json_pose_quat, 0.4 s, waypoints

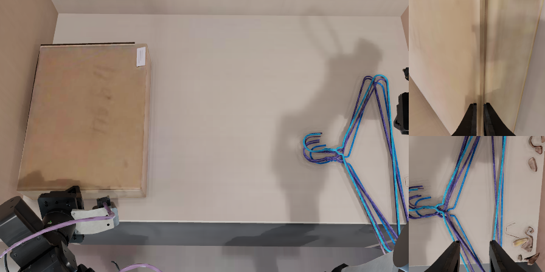R 320 -365 177, 21 -1 -98, -3 -100 0, 24. L 200 273 86, 75 2 -66, -66 -2 -75, 5. Camera 18 15 836, 38 0 -93, 1 -100 0
{"right": {"position": [0.320, -0.365, 0.177], "rotation": [0.001, 0.994, -0.017, 0.108], "gripper": 0.024}, "left": {"position": [0.200, 0.273, 0.086], "rotation": [0.296, -0.653, 0.636, -0.285], "gripper": 0.005}}

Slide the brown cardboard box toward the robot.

{"right": {"position": [0.320, -0.356, 0.186], "rotation": [-0.002, 0.993, -0.002, 0.121]}, "left": {"rotation": [0.297, -0.651, 0.639, -0.284], "gripper": 0.000}}
